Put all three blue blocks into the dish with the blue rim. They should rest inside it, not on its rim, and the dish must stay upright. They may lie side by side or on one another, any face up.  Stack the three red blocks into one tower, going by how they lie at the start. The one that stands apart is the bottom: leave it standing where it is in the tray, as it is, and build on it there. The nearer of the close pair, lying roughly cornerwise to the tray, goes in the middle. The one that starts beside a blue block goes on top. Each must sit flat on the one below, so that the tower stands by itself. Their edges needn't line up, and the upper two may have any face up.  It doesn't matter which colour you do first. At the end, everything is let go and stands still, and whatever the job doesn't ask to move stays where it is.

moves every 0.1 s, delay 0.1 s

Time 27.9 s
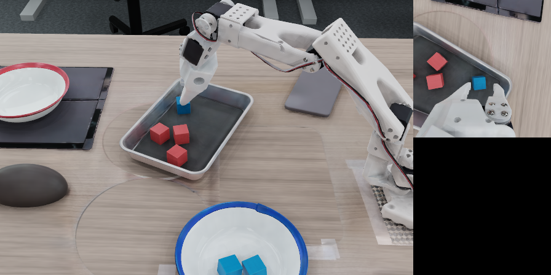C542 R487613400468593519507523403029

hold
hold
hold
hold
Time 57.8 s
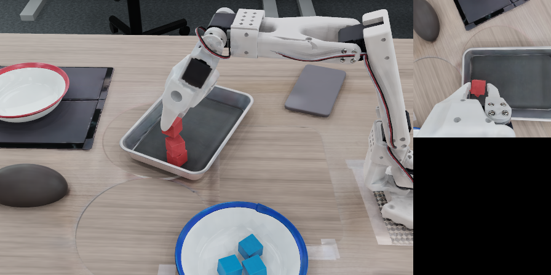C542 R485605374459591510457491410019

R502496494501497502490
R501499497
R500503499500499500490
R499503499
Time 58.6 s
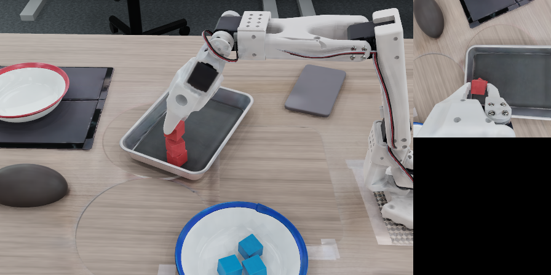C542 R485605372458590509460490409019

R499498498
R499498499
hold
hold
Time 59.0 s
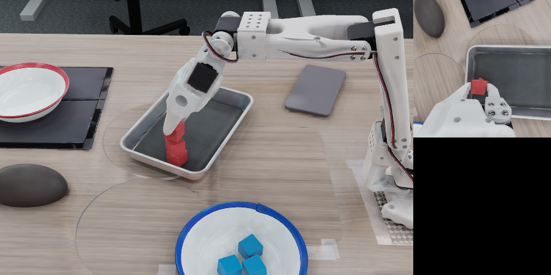C542 R485605372458590509460491409019

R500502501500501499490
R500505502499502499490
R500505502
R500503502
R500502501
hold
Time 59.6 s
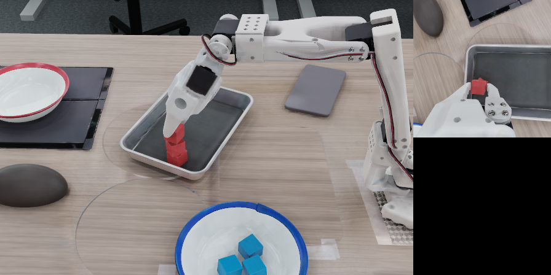C542 R485606372458590509460491409019

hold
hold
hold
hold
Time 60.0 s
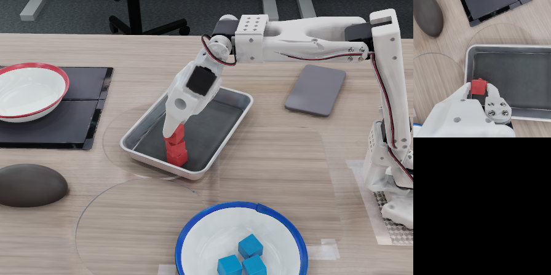C542 R485607372458590509460491409019

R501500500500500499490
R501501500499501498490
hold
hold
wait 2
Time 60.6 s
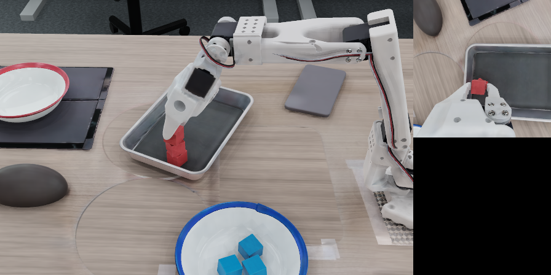C542 R485607372459591509460491409019

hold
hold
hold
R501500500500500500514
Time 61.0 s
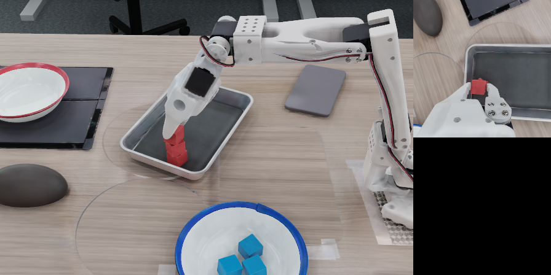C542 R485607372459591509459491409019

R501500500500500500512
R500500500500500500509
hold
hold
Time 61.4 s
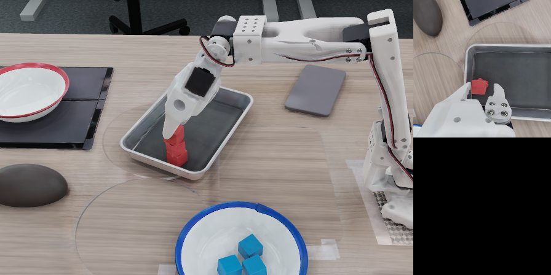C542 R485607372459591509459491409030

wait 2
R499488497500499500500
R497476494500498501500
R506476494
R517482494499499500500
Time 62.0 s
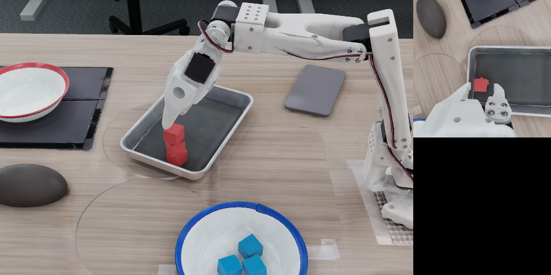C542 R485602371459591509460490409030

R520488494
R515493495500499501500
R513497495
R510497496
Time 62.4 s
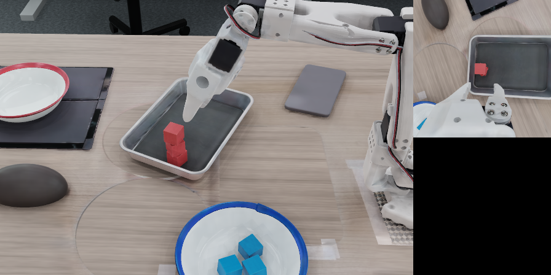C542 R493598369461592507460490409030

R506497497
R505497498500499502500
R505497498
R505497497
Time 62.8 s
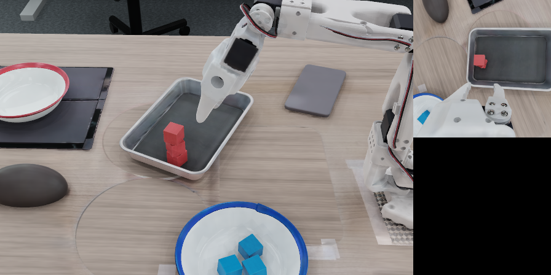C542 R496597368461592507460490409030

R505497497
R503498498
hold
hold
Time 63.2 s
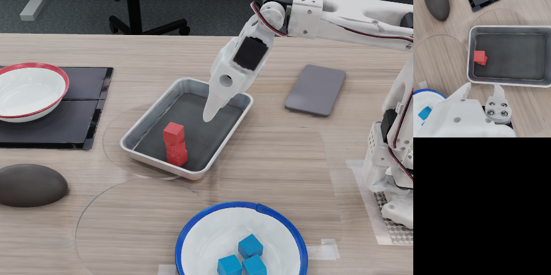C542 R498596368460591506461489409030

hold
hold
hold
hold
hold
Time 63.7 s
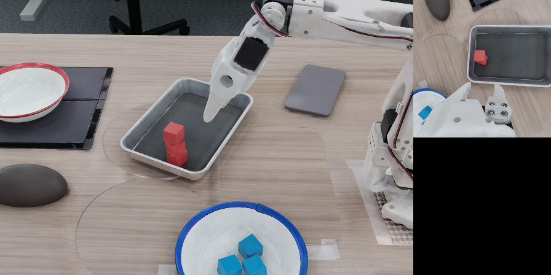C542 R498596367460591506461489409030

hold
hold
hold
hold
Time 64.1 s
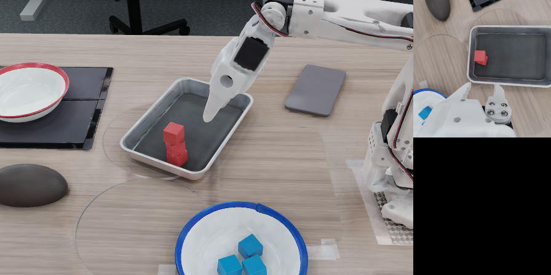C542 R498596367460591506461489409030

hold
hold
hold
hold
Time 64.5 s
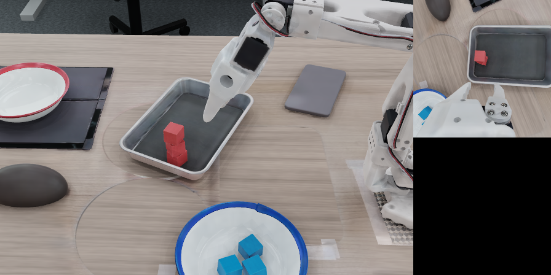C542 R498596367460591506461489409030

done
